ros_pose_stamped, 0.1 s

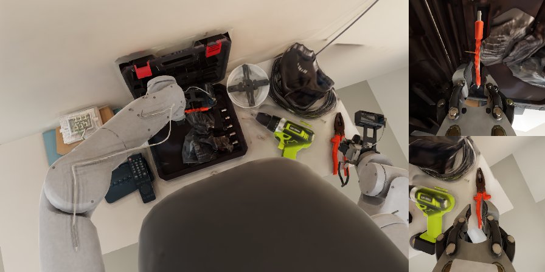R 225 -467 97, 54 -24 -80, -48 -87 -6, 24. L 493 -22 52, 15 -16 -98, -98 9 -16, 19. Camera 170 12 1007, 23 -8 -97, -33 -94 0
right_pose: {position: {x: 0.2249, y: -0.4675, z: 0.0968}, orientation: {x: 0.917, y: -0.246, z: 0.309, w: 0.050}}
right_gripper: {position: 0.0239}
left_pose: {position: {x: 0.4929, y: -0.0220, z: 0.0519}, orientation: {x: -0.667, y: 0.737, z: -0.108, w: 0.003}}
left_gripper: {position: 0.0189}

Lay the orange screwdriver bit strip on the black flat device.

right_pose: {position: {x: 0.2249, y: -0.4674, z: 0.0968}, orientation: {x: 0.917, y: -0.246, z: 0.309, w: 0.050}}
right_gripper: {position: 0.0256}
left_pose: {position: {x: 0.4929, y: -0.0220, z: 0.0459}, orientation: {x: -0.670, y: 0.734, z: -0.108, w: 0.004}}
left_gripper: {position: 0.0176}
